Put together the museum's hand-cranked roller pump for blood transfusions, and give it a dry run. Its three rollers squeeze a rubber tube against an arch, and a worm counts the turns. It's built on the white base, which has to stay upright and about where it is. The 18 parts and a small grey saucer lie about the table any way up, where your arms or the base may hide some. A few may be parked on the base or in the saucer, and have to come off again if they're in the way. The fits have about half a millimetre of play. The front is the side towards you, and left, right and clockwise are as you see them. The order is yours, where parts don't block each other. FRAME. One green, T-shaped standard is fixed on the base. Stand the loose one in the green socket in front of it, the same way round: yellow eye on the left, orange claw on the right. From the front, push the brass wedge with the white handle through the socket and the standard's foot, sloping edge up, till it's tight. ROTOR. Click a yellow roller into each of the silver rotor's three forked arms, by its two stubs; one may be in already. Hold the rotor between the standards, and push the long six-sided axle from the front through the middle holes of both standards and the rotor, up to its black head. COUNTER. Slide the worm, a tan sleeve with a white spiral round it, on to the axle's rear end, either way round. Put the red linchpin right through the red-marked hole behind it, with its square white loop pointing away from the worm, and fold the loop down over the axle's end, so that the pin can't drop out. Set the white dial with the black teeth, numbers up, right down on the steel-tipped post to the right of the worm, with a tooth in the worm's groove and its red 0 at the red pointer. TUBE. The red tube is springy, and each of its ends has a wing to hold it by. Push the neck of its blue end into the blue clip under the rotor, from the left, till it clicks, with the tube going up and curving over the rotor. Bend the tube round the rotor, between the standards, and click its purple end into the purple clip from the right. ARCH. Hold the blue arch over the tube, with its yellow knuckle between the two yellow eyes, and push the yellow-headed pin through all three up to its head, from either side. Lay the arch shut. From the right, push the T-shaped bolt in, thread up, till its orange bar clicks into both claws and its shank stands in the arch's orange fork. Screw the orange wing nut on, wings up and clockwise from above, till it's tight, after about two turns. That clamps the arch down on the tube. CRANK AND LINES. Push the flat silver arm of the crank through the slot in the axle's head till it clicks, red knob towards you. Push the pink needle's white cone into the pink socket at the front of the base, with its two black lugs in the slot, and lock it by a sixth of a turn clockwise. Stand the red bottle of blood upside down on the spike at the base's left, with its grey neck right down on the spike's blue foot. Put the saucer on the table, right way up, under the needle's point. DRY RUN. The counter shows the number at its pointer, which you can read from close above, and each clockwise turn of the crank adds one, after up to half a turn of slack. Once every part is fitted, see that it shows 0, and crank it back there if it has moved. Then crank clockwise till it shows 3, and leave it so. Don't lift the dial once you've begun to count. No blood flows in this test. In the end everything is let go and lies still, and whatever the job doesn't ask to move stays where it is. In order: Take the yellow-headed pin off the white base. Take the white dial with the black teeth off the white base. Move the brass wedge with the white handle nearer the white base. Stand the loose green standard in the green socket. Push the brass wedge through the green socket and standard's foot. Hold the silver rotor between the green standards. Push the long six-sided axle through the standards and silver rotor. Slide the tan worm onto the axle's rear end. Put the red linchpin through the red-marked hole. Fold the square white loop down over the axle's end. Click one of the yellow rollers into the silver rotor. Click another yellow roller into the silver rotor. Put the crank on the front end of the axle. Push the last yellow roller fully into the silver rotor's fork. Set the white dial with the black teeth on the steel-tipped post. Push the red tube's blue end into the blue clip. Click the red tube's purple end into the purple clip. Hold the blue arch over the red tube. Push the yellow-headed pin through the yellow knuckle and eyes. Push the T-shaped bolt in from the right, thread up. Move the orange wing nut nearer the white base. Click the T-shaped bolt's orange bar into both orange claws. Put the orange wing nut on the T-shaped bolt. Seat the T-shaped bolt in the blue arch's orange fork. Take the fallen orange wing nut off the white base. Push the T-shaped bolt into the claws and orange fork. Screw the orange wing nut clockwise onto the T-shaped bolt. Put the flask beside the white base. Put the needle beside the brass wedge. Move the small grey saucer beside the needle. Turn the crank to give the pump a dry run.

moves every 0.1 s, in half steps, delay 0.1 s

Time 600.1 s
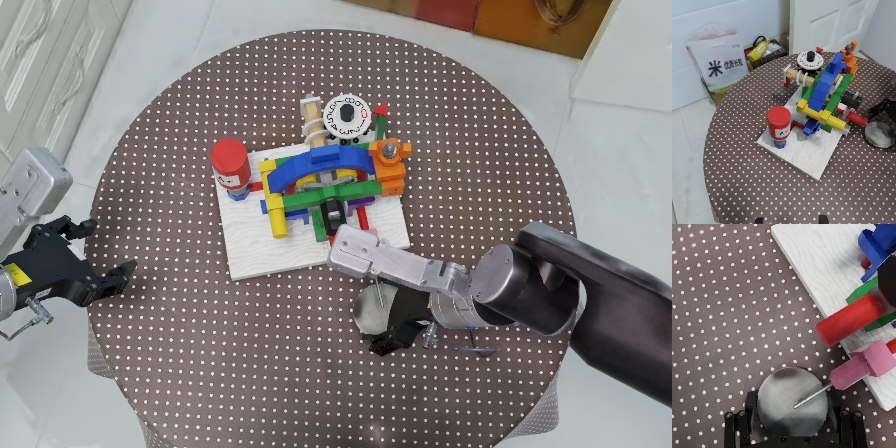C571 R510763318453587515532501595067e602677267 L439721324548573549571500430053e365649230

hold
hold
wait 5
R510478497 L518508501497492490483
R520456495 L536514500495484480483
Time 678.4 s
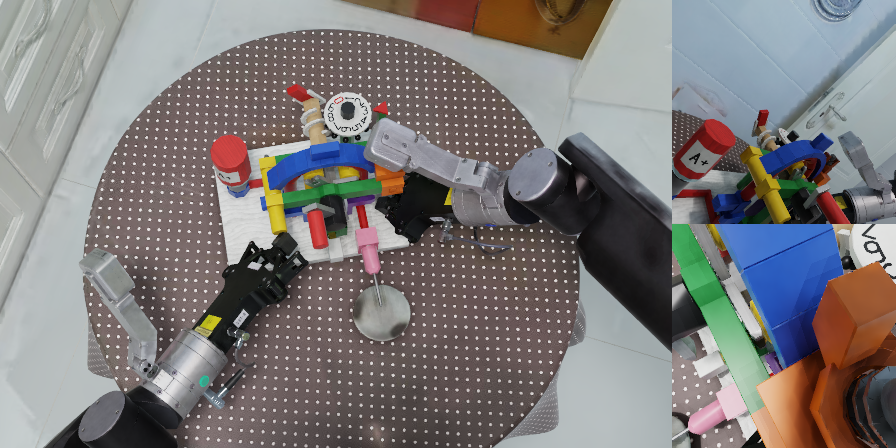C571 R510762350438575522533499595000e591682274 L484736332556509582562429465000e399712218

R507520487 L495498508
R507520487 L493498509
R507520487 L492498507
R507520487 L492498507
R507520487 L493498509
R507520487 L499498478
R507520487 L507500449498496500500
R507520487 L519520451488492505500
R507520487 L526536470480488507500
R507520487 L531538488476484508500
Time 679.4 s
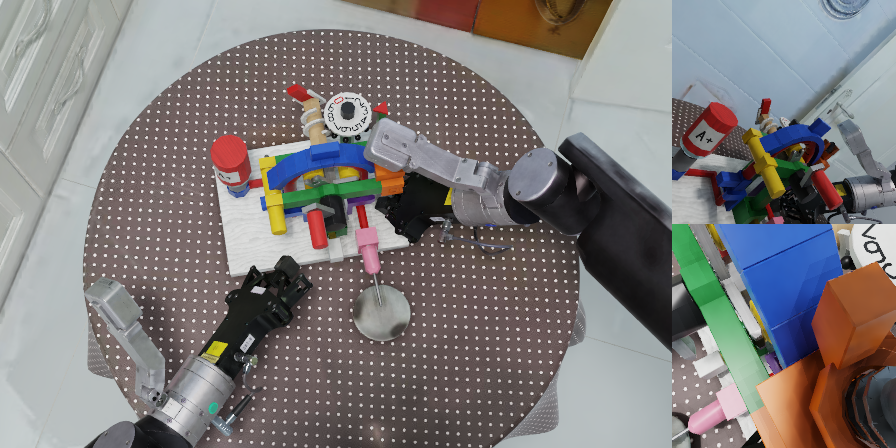C571 R510762350438575522533499595000e591682274 L485739326551515585566430472000e400712213

R507520487 L532542496473482510500
R507520487 L534540500473482510500
R507520487 L534538502475482510500
R507520487 L534542502475482510500
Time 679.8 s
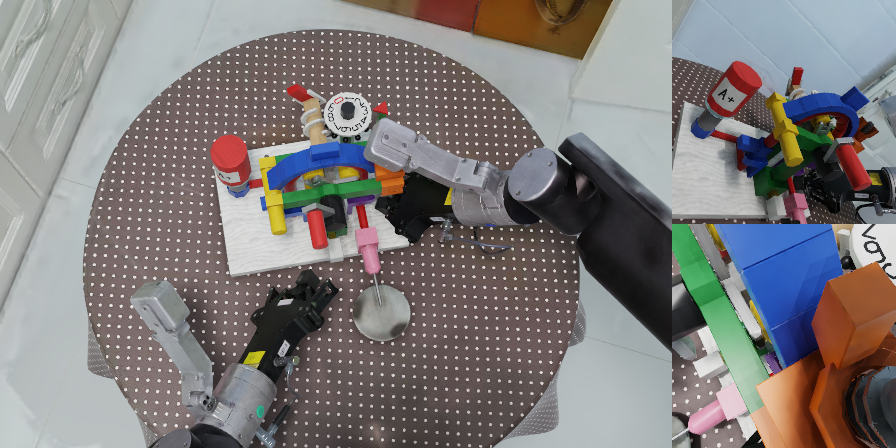C571 R510762350438575522533499595000e591682274 L490748325538535586574433496000e410717213

R507520487 L534544502473480510500
R507520487 L532540506474482508500e583522515
R507520487 L531534508478486507500
R507520487 L516520507488490505500
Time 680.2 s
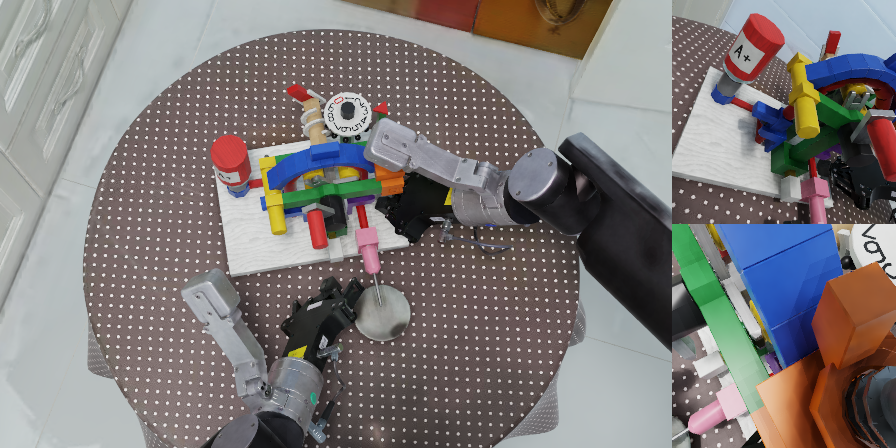C571 R510762350438575522533499595000e591682274 L496758325523554581578440518000e424722216

R507520487 L507504518
R507520487 L499504522498500500500e498504528
R507520487 L496502524e492502533
R507520487 L495500520498498502500
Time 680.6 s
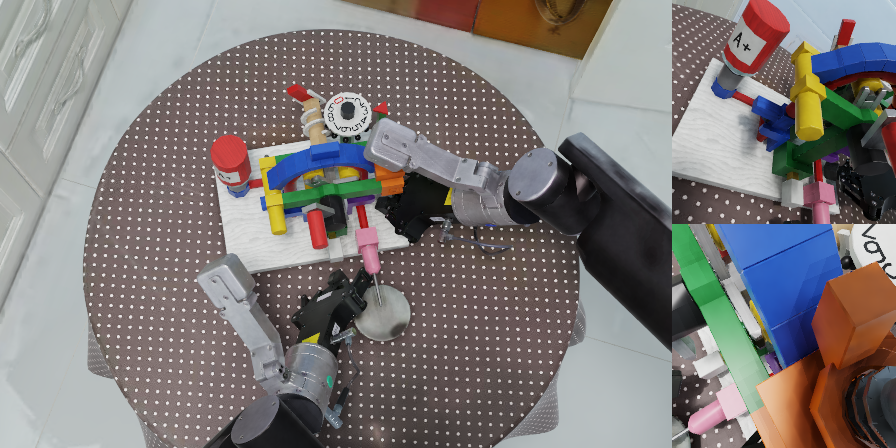C571 R510762350438575522533499595000e591682274 L497759329520557580578441522000e429723219

R507520487 L499502510
R507520487 L501500510
R507520487 L497502512e489500519
R507520487 L497500510e485500519
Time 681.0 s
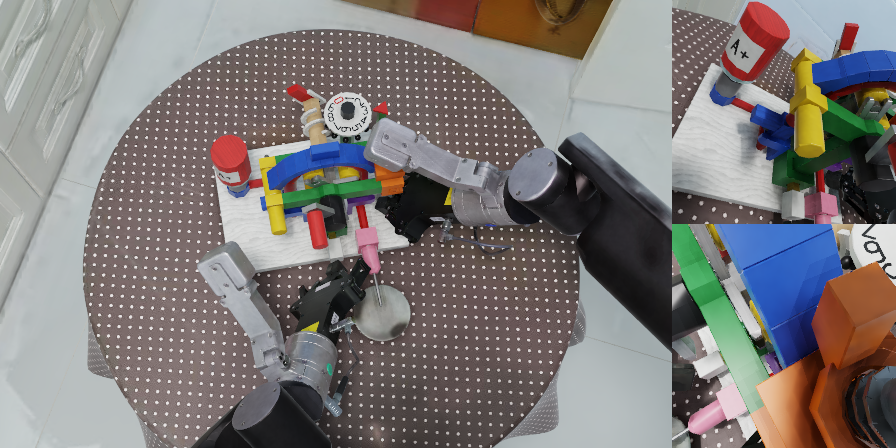C571 R510762350438575522533499595000e591682274 L497760331519558579578442523000e429723222

R507520487 L497500510
R507520487 L495500514
R507520487 L495500512
R507520487 L493496511
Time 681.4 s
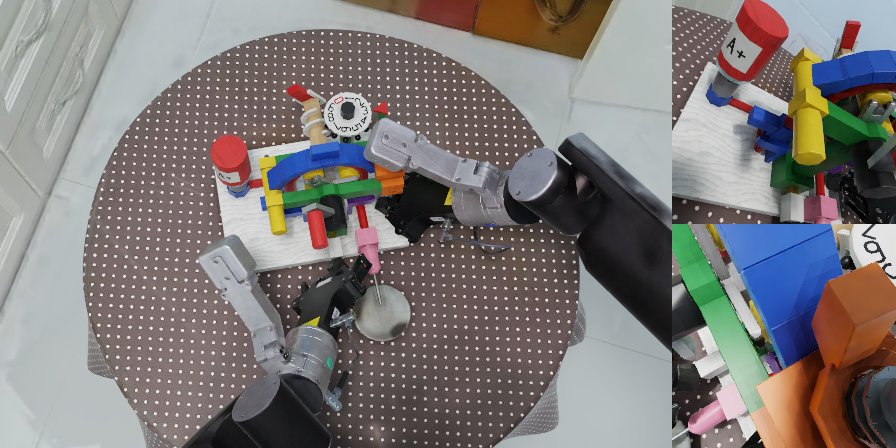C571 R510762350438575522533499595000e591682274 L497760332520558579578442523000e428723225

R507520487 L491496511
R507520487 L491496511
R507520487 L491496511
R507520487 L491496511
R507520487 L491496511
R507520487 L491496511
R507520487 L491496511
R507502487 L495492486
R507484487 L499486460502500500500
R519464487 L496476442502502500540
R528446492 L486468441500502500540
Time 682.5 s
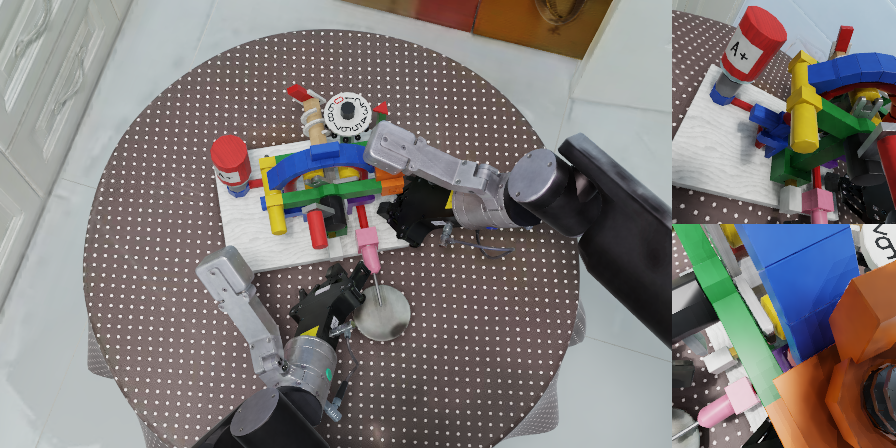C571 R511761348439577521532500595000e593680273 L497758328520557580578442523004e426723222

R542438491500500500540 L472454446500500500540
R545434489500500500540 L464448448500500500540
R551430489502502500540 L462446448498500500528
R553428486502502500540 L461446449498500500516
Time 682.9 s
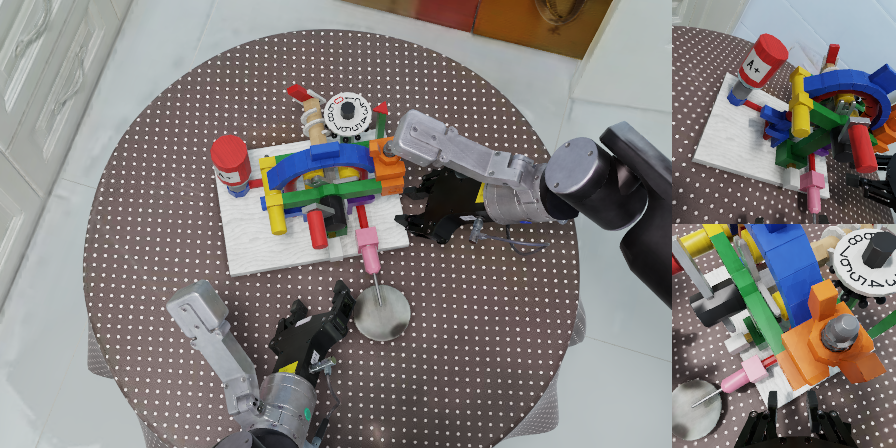C571 R518749345439577520532500595034e601674269 L491748317520557580578442523060e419720214

R555428486500502500529 L461442451
R553428486500500500516 L459444451
R532456494e522490474 L474468470
R514484501e507502487 L489492489
